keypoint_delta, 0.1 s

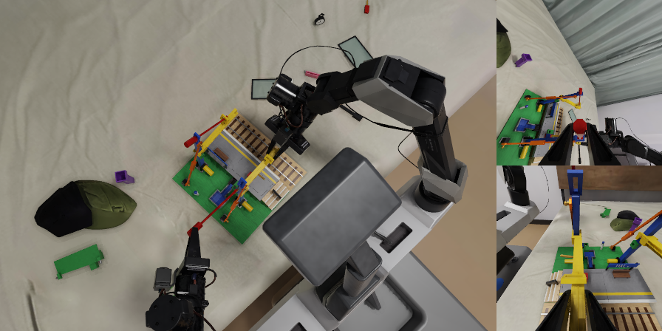R 64 888 219, -45 75 -49, -74 0 68, 15. L -112 731 10, -2 36 93, 33 -88 35, 14. Camera 1060, 0 98 21, 100 0 0

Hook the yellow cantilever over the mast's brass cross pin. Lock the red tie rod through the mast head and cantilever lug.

R497495495495506516517506496 L503504504497513494507489504
